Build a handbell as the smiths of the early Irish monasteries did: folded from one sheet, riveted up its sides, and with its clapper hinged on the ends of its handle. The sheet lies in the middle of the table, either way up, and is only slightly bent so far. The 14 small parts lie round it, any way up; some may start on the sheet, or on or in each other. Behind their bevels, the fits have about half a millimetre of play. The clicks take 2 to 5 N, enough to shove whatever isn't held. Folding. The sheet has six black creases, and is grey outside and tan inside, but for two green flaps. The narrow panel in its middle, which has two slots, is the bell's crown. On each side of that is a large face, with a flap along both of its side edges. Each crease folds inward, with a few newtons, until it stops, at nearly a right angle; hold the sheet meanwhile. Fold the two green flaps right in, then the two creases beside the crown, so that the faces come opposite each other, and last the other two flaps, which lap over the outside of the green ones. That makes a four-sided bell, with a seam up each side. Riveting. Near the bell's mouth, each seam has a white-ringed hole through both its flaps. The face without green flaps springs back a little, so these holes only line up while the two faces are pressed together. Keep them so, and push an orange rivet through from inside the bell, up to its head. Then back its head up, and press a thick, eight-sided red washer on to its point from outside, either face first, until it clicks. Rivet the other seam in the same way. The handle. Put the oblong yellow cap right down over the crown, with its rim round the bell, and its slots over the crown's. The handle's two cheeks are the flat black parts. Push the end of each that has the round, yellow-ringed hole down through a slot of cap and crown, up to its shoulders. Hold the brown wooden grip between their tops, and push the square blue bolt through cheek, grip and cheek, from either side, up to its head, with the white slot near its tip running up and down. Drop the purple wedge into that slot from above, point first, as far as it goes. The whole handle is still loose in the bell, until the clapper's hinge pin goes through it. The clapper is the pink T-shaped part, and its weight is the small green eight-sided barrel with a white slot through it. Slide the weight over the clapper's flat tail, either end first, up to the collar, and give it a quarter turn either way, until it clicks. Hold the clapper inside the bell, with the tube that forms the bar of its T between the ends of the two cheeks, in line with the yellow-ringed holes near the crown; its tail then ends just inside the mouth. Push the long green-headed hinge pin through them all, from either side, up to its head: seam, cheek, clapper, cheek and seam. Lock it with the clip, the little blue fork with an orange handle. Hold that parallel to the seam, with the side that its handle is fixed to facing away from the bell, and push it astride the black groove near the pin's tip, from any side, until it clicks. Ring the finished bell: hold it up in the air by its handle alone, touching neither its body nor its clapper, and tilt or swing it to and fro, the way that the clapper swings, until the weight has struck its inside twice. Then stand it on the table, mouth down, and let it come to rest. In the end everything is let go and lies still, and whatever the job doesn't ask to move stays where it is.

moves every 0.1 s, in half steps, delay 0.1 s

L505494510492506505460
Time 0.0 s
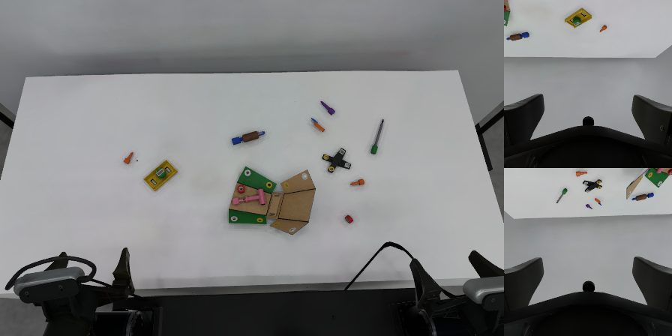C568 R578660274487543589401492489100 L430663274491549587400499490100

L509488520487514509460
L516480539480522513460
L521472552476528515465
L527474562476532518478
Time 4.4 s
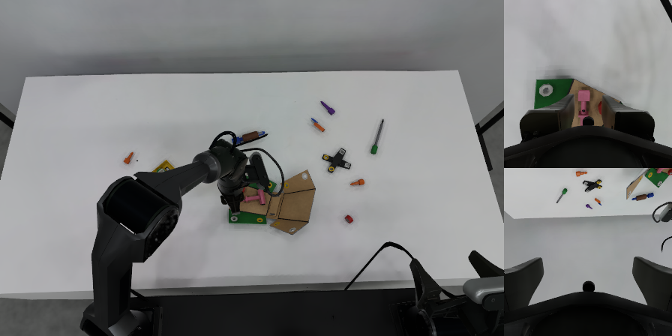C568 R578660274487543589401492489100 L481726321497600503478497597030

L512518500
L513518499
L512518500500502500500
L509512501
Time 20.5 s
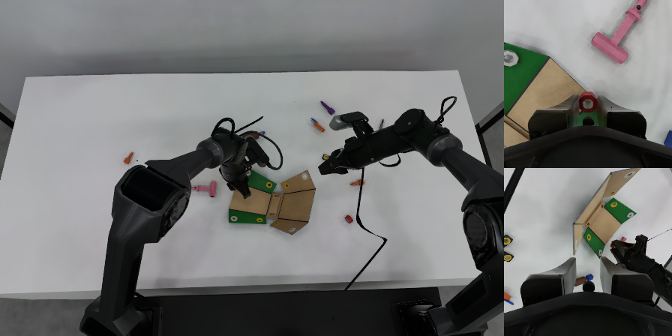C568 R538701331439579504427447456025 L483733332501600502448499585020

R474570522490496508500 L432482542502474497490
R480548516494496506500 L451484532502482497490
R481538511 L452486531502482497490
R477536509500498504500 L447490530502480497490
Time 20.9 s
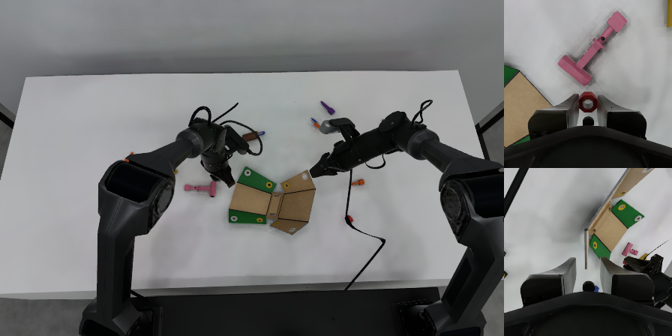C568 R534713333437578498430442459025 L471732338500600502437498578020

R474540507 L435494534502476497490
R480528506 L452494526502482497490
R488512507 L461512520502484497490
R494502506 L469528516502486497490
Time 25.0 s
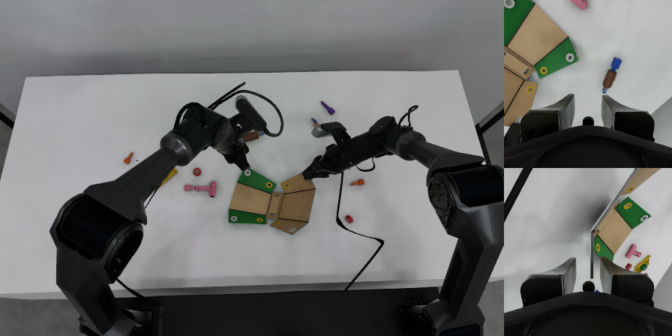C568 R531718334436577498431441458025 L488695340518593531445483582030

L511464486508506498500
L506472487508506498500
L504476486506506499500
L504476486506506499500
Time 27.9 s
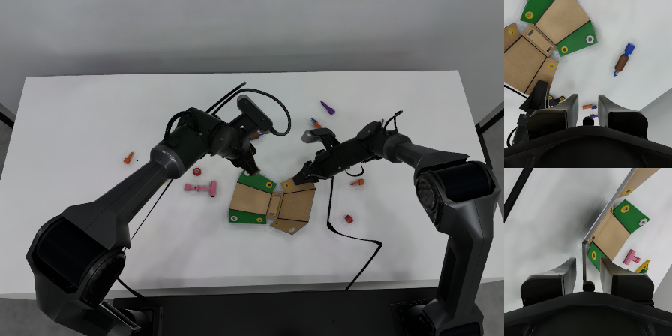C568 R525723332435576495432439460025 L493684332526592530434494575022

R497506508 L507484493474460474500
R500502507 L507482493473460475500
R500502507 L508480491473460475500
R500502507503502499474 L510480492472460477500
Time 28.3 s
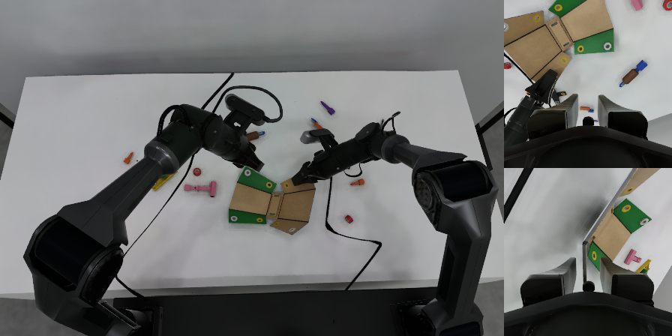C568 R524724332435576495432439460025 L494683330531592524422510561022

R500502507503502499474 L510480492472462477500
R501502506503500499489 L512480493472462477500
L513482491470462476500
L513482491470462476500
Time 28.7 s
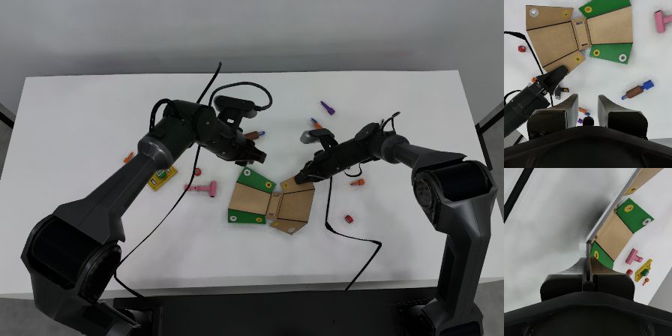C568 R525724333436576496431440459003 L495681327536592516413527541022

L513482491469464478500
R501476503 L512480493467464477500
R502454501 L513480494467464477500
R500442500 L513482494467464477500
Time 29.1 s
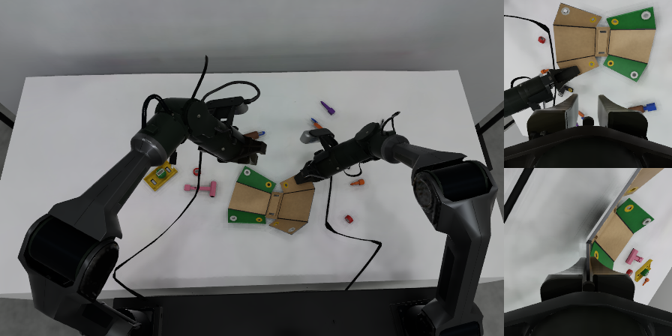C568 R525724333436577496431440459003 L497678325544590508411542518022

R498434499 L512484496466466478500
R497434493 L509486497466466478500
R498438489 L509488497464466479500
R511440490503498495498 L509492497464468479500
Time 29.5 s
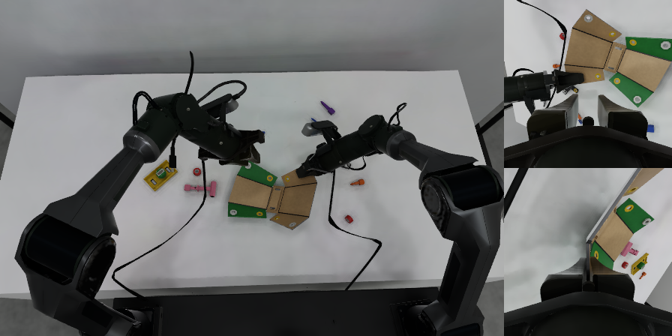C568 R525716334437577498430442458003 L498675324552585503415552493022

R523440494509500489498 L509496497462468478500
R542452498518502479498 L507500497461468480500
R557468501526504471498 L506502499461468480500
R565478506531504467498 L504502500461468480500
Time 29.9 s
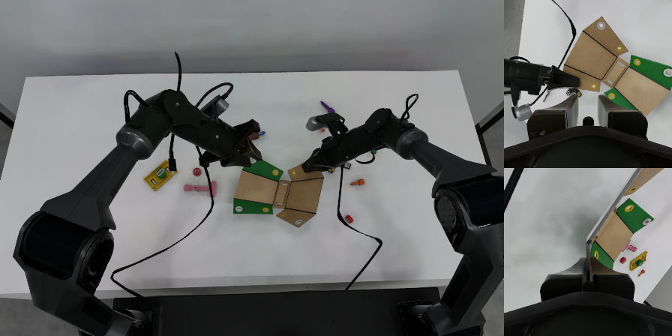C568 R529708335442582504427451453003 L499673323561579498424557468022

R567480510535504468498 L503502502461468480500
R567474514537504469498 L501504506461468480500
R565470518540504471498 L498506506461468480500
R562464521542504472498 L496506509461468480500
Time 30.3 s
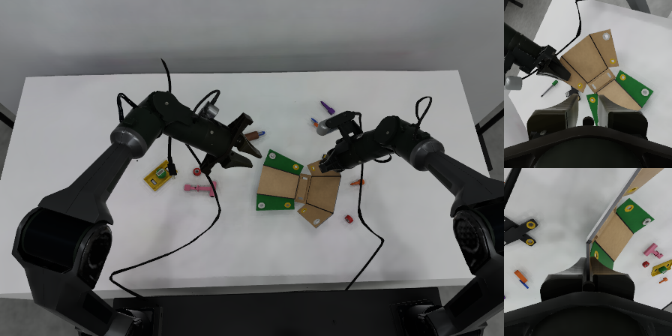C568 R540705336458588520420474446003 L500673324569572495438556445022

R560458522543502473498 L495506511462468478500
R555452521544500476498 L496508514462468478500
R553448522547500478498 L494508517462466478500
R547442523549498479498 L493508519462466478500
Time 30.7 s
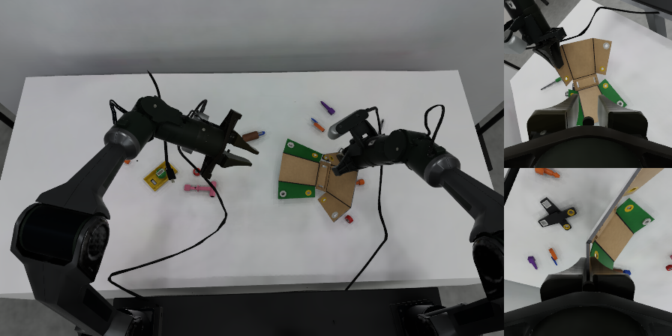C568 R549700339471587540419499442003 L499674326578563495455549425022

R544438524551496480498 L491506521462466478500
R535434523550494482498 L491508525465466477500
R530430519551492483498 L490508527465466477500
R521428516552490486498 L491508530465466477500
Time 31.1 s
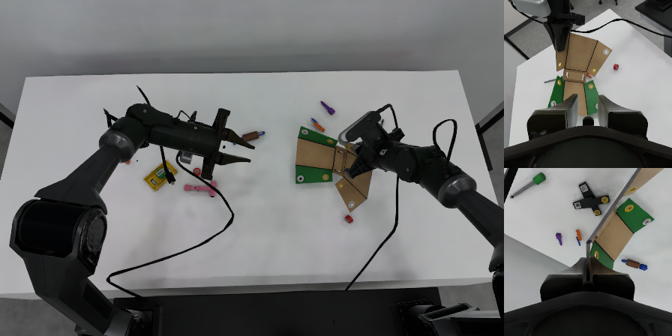C568 R556692341478578559422523441003 L497674329585553498475537411022

R514424511554486487498 L489510531465464477500
R503424507553484489498 L499514535465464477500
R495422504551480490498 L506520539466464478500
R486422496550476492498 L531528537474472485500
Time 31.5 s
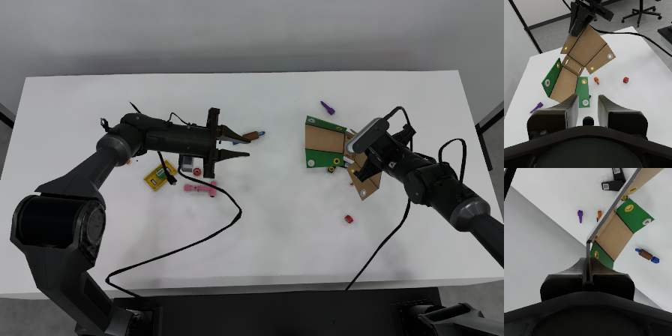C568 R559683341479563574430543443003 L496675333590544505495522403022

R478422490550472492498 L553532529482482491500
R468426479550468496498 L546524518490490494500
R457428470546464499498 L526512512495494497500
R448434459544462502498 L509504513
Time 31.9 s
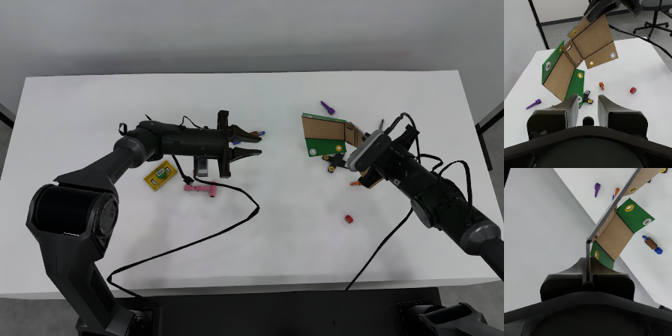C568 R556675339470547583442561445003 L502680336591540509504513401022

R445438453540462504498 L502502511
R458450466530472505498 L503500509
R459458467523474505498 L503500509
R462462466520476506498 L502500508
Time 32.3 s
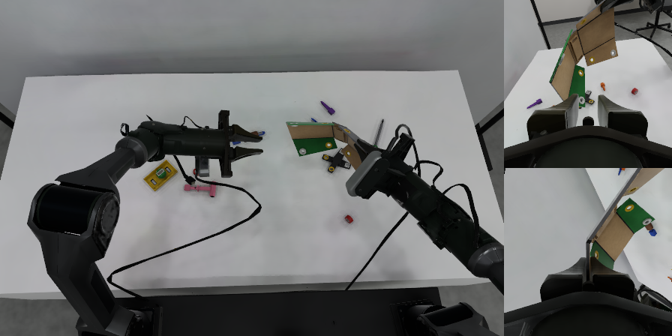C568 R550669332456534583453571447003 L503680337591540510506513401022

R462466463519476507498 L501500506
R463468465516478508498
R473470475513484509498
R478472479512486508498
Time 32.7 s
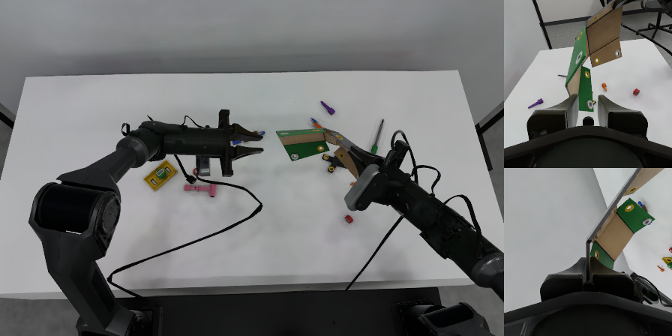C568 R546668327448529580459574447003 L503680337591540511506512401022

R480474480511486509498
R480474480509488508498
R480474480509488508498
R481476481509488508498
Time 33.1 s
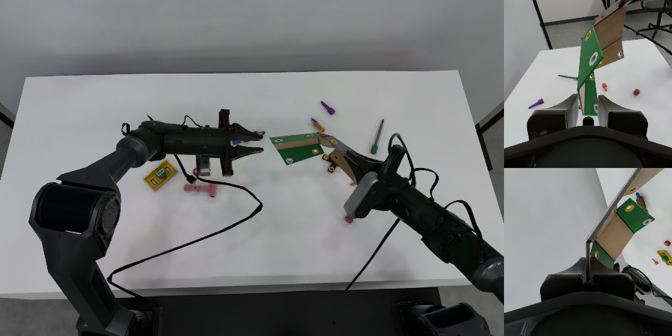C568 R544667325443527578462576447003 L503680338591540511506512401022

R481476478509488508498
R483478482509490508498
R487478487506494509498
R491478492506494509498
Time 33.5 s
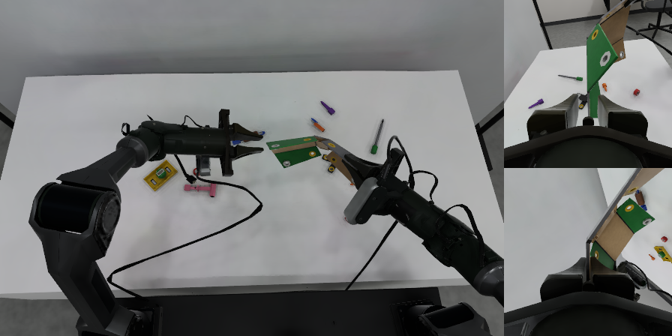C568 R542666323440525576464577447003 L503680338591540511506512401022

R490478494505496508498
R490478494505496508498
R492478495505496508498
R493482496505496508498
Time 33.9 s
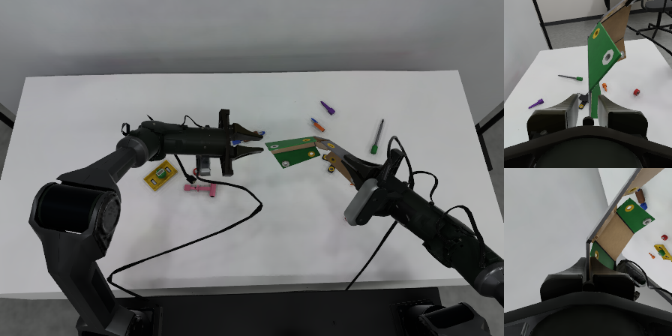C568 R542665322440524576464577447003 L503680338591540511506512401022

R495488497504498505498
R498494499
hold
hold
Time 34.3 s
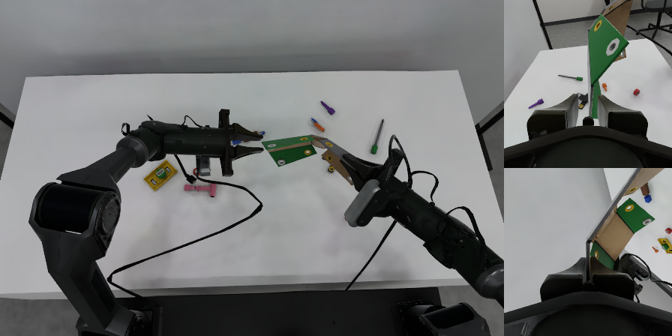C568 R541663321438521575463577448003 L503680338591540511506512401022

hold
L519510500501498498500
L539520499501494498500
L542520501
